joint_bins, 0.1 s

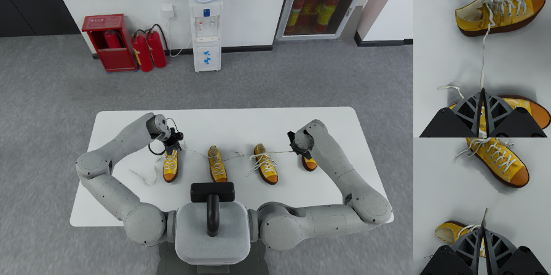R joints 37 -5 -42 -108 170 9 -75, 388 -403 197, 20 -7 -98, -84 -52 -14, 3. L joints -1 -38 18 -89 -34 24 -58, 437 160 131, -1 -34 -94, -100 3 0, 3. Camera -129 1 1268, 49 2 -87, -1 -100 -2

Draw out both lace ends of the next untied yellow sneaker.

128 129 128 129 128 129 128 0 128 128 128 129 128 127 128 0
